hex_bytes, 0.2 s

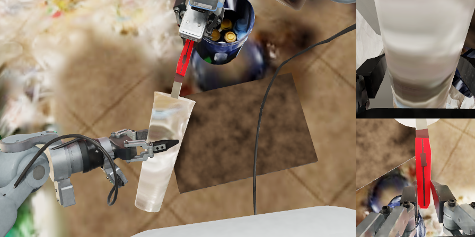R 23 848 363, -15 96 -22, -97 -9 24, 18. L -23 916 181, 89 36 27, -45 79 43, 75. Camera 1202, 0 97 23, 100 0 0

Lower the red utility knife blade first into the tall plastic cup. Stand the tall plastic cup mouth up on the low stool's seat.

94C80490E82E82982BFEB7FC7FC7F8800800800AA9
